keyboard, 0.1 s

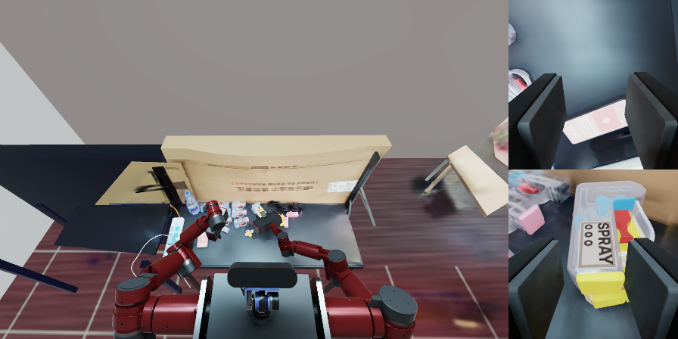R 17 1194 656, -40 53 75, 88 0 47, 34. L -202 1094 495, 0 100 -1, -36 -1 -93, 35. Camera 1241, -1 76 65, 100 2 0

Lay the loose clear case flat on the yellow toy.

R> s1 z10 L> x1
